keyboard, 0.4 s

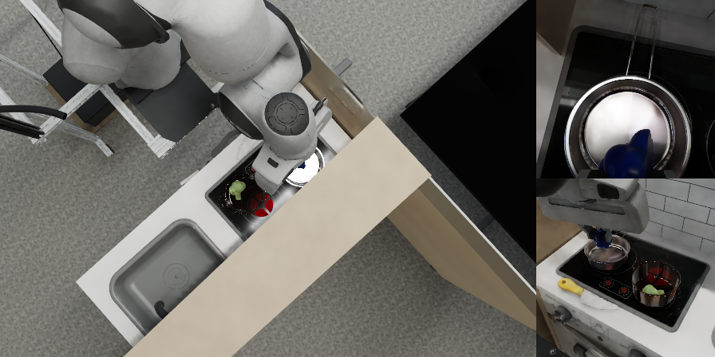R 45 1137 98, 9 99 -14, -60 -6 -80, 17. Camera 1217, -1 100 4, 100 1 0

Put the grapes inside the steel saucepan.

> x17
